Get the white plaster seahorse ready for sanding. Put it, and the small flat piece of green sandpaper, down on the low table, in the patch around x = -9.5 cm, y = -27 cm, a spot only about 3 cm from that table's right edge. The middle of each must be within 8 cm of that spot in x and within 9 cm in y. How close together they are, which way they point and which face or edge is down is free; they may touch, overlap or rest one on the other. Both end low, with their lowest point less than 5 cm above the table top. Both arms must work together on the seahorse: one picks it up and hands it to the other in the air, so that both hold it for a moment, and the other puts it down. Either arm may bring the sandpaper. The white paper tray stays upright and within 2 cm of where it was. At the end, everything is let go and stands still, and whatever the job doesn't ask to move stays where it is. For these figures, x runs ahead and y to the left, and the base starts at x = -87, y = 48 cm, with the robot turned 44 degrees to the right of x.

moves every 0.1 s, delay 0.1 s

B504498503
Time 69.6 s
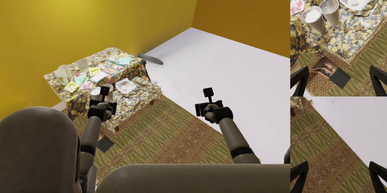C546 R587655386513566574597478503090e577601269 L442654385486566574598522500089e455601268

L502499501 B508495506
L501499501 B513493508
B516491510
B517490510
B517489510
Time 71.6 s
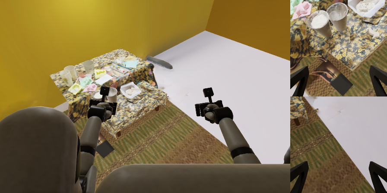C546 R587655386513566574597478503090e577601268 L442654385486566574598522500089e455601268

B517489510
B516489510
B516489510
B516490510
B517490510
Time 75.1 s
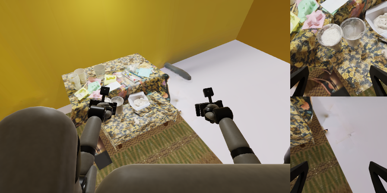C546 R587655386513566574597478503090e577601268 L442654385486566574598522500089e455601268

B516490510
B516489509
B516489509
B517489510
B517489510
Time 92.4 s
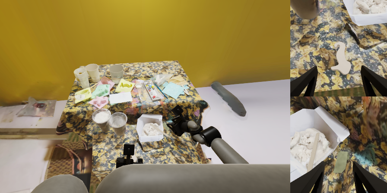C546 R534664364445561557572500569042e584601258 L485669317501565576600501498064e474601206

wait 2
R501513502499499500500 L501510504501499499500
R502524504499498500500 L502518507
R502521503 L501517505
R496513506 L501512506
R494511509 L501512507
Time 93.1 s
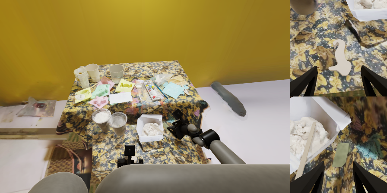C546 R535672363445563555572501570042e583601260 L485674319501565576600501499064e475602208

R494515506 L501514505
R495510503 L500508504
R496507504 L500506503
R496506506 L500507503
R497508504 L500508502
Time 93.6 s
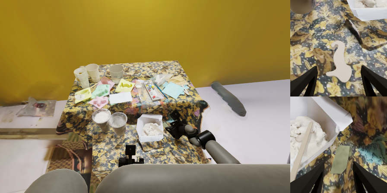C546 R533676365445562555571501570042e579602263 L486677321501565576600500499064e476603211

R497507504 L500507503
R497506505 L500507503
R496506505 L499508503
R497504505 L499507502
R498502503 L500505502
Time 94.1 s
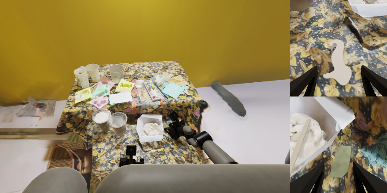C546 R532680366445562555571501570042e576602266 L486680321501565576600500499064e476604213

R499500502 L500503501
R500501502 L499503501
R500501502 L499503500
L500503500
L500502500
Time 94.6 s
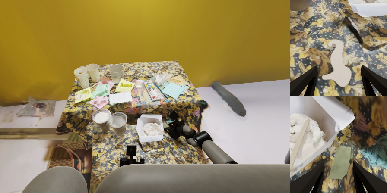C546 R532680367445562556571501570042e575602266 L486680322501565576600500499064e476604213

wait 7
R500502499
R500503499
R501505498
R500506498500500499500
R500505499
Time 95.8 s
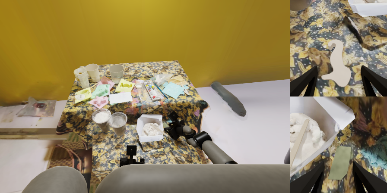C546 R532681367445562556571501570042e575602267 L487680322501565576600500498064e476604213

R500504500
R500504501
R500504501
R500500500
R500500500
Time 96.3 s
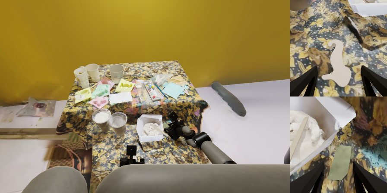C546 R532682367445562556571500570042e574602267 L486680322501565576600500498064e476604213

hold
R500502499
R500503499
R500504498
R500503499
R500503499
R501503499
R501503499
R500503499
R500502500
hold
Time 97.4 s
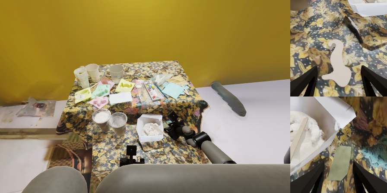C546 R532681367445562556571500570042e574602267 L486680322501565576600500498064e476604213

hold
R500502500
R500503500
R500504500
R499504499
R500504498
R500503499
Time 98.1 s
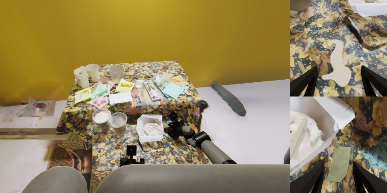C546 R531682368445562556571500570042e574602268 L486680322501565576600500498064e476604213

R500503499
R501502499
R500502499
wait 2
R501501500501500500472 L500501500500500499461
R500501500501500500472 L500501500500500499461
R501502499500500500485 L500501500500500500476
R501503499499500500492 L500501500500500500484
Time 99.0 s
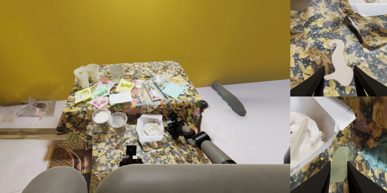C546 R531681368444562556571499571024e574602268 L486680322502565576600500498042e476604213

R501502500500500500492 L500501500500500500484
R501502500500500500492 L500501500500500500484
R501502499
R501503499
hold
R500502499
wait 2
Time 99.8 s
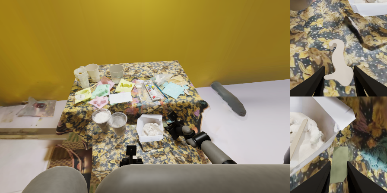C546 R531681368444561556571499571024e574602268 L486680322502565576600500498042e476604213

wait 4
R502499498 L500486500500503500490
R504496495 L501471500500505500490
R504497495 L500474501501504500490
R506496496 L502478498500505499490
R505494495501498501490 L503474496498507499490
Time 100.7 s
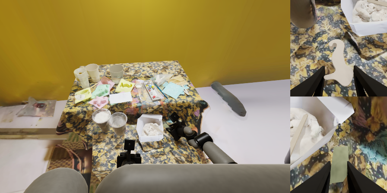C546 R533681366445562556571500570024e576602265 L485670324504564577600501494042e472603211

R505495495 L502475498500506500490
R506496492 L506483499500511500490e470496501
R507494490501497501490 L509485500499517500490e457495508
R510495488501496500490 L510487504500520500490
R511496487501496500490 L511491506501519500490
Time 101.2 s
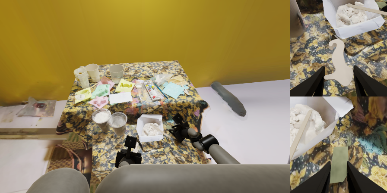C546 R537679362444562555569500572024e581602261 L489661322521565573596499474042e459600210

R510494487501496501490 L511499503500519501490e459493522
R510493487501496501490 L511500502500519501490e456491527
R513493488501497501490 L510500505501520501490
R512493488501497501490 L511502502500520500490
R511494488501496500490 L512502502500520500490
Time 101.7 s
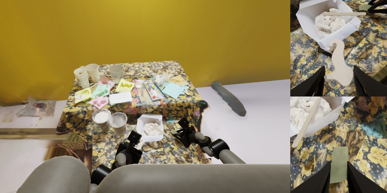C546 R543678354441563551566501575024e588600255 L494659325543564563583500444042e442596220

R510493488502496500490 L511502503500519501490e475490529
R511493489502496501490 L510501504500519501490e477490531
R511494488501496501490 L508500505501519501490
R510497489501497501490 L508500505501519500490
R508498490502497501490 L510501503500519500490
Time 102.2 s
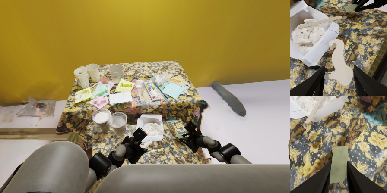C546 R550677347439563548562500579024e594597250 L500658326562564545559499419042e432592233

R506502492502497501490 L509501504501519501490
R504504494501497501490 L510500505502519501490
R503505498 L509500505501519501490
R502505500 L510500505500519500490
R501503502 L510498506501517500490
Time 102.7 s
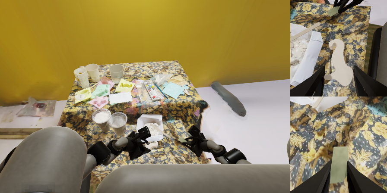C546 R553679343437563546559501580023e595597248 L506659327574565521528499404042e430590245

R499500504 L508499506501514500490
R498499505 L508500504501512500490
R498499504 L507501503501512500490
R498499504 L508500502500512500490
R498500504 L507500503500512500490
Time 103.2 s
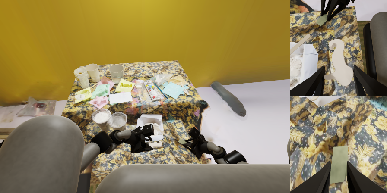C546 R553681342437563546559501580023e594597248 L509658328577564503504499400042e432591253

R498500504 L505500503501508500490
R499499503 L502501502501503500490
R499499502 L501502499
R499499502 L501503498
R499499503 L501503498
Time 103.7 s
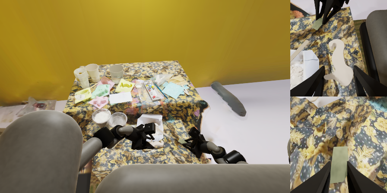C546 R553681343437562546559501580023e594597249 L511658330577564497496500400042e433591257

R499500502 L501503498
R499500502 L500502499
hold
hold
R500500501501500500526
R500500501501500500526
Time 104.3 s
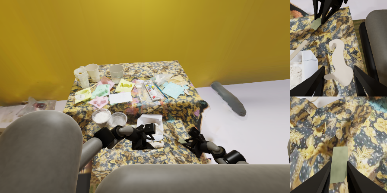C546 R553681343436562546559500581027e594597249 L511658329577564496495500400042e433591257

R500501500500500500519
hold
hold
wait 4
R497486499500498500500
R495471498500496500500
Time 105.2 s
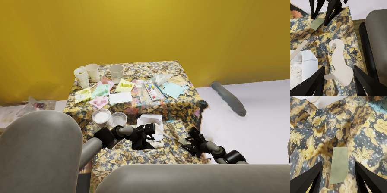C546 R553680343436562546559500581048e595597249 L511658329577564496495500400042e433591257

R493463496501494501500
R493467492500493500500
R488476486498488500500
R482480485499484501500
R480487487500483501500
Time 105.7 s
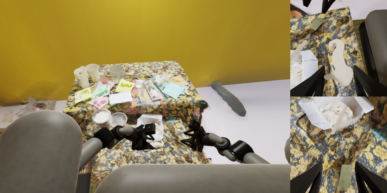C546 R547664341430561537546500589048e603590247 L511658329577564496495500400042e433591257

R477489488501482501500
R477493488501482501500
R479496489501483501500
R481497490500485501500
R482497492500487501500
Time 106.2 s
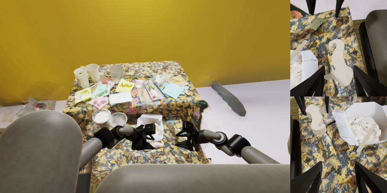C546 R537659334421559514518500598048e604588252 L511658329577564496495500400042e433591257

R485497494501489501500
R493500497501494501500
R493500496500495501500
R493501495500494500500
R491500495500493500500
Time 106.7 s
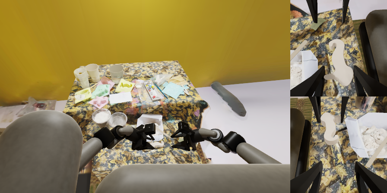C546 R531658332418558503504500600048e603589255 L511658329577564496495500400042e433591257

R492500497500494500500
R492500496500494501500
R492500495500494501500
R494501496500496500500
R497501498
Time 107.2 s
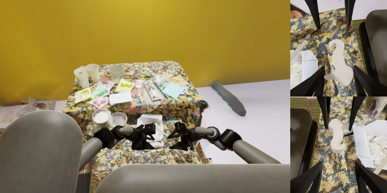C546 R528657330418557496494499600048e602589257 L511658329577564496495500400042e433591257

R499501499
hold
R499501499
R499501499
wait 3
R492503499
R485504499
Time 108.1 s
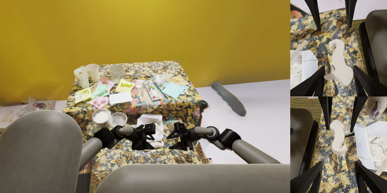C546 R527657330418558495493499600048e601589258 L511658329577564496495500400042e433591257

R488504499
R492504502
R492505502
R490505502
R494504501
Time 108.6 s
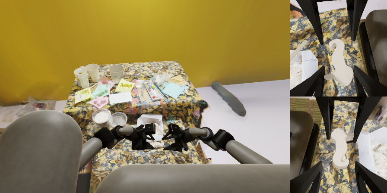C546 R521658329418557493491499600048e599591258 L511658329577564496495500400042e433591257

R497504502
R497505502
R494504501499501500500
R494504501
R494504502
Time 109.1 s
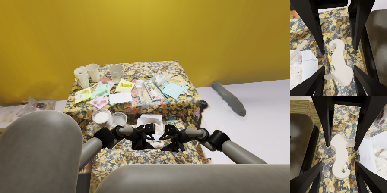C546 R517658328418557493491499600048e597592259 L511658329577564496495500400042e433591257

R497504501
R500503501
R503504502
R502504502
R502503502
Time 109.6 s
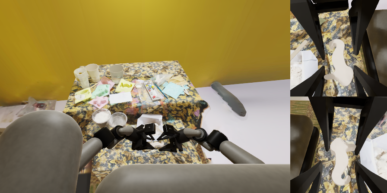C546 R516659328418556492491500600048e596593259 L511658329577564496495500400042e433591257

R502502502
R501502501
R501502501
hold
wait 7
R500501500500500500462
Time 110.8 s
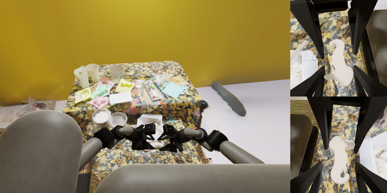C546 R516659329418557493492500600048e596593259 L511658329577564496495500400042e433591257

R500501500500500500462
R500501500500500500477
R500501499500500500490
R500501499500500500491
R499500500500500500491
